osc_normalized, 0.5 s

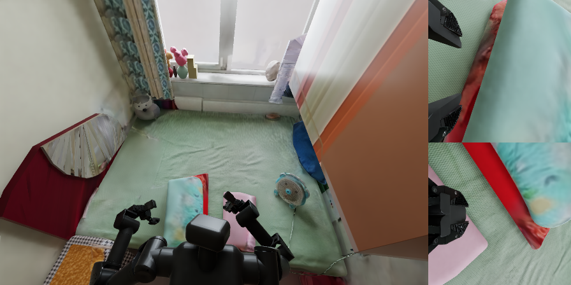R 411 -90 153, 34 41 -84, 83 -55 7, 0. L 327 397 131, 30 -41 -86, -87 -48 -7, 82. Camera -72 -18 1429, 65 3 -76, 7 -100 1

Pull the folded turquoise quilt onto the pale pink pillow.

[0.083, 0.429, -0.001, -0.136, 0.116, 0.320, 1.00, 0.110, -0.092, -0.057, 0.149, 0.122, -0.294, -1.00]
